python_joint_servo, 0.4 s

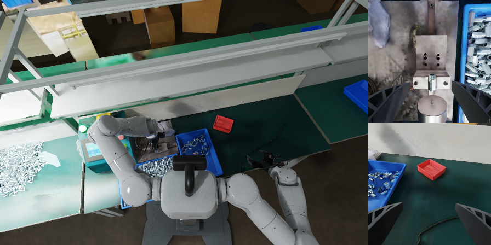R joints 5 50 -30 -121 51 8 34, 262 -407 221, 76 33 -56, 39 -92 -1, 80. L joints 153 55 -115 -103 -72 34 -21, 376 229 114, 1 0 -100, -97 -26 -1, 71. Camera -166 8 1314, 52 2 -85, 1 -100 -1
right.servo_j([0.083, 0.872, -0.528, -2.114, 0.891, 0.133, 0.599])
right.gripper.move(0.080)
left.servo_j([2.671, 0.954, -2.012, -1.801, -1.264, 0.596, -0.369])
left.gripper.move(0.071)

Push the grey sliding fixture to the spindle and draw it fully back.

left.servo_j([2.708, 0.959, -2.014, -1.780, -1.262, 0.582, -0.357])
left.gripper.move(0.072)
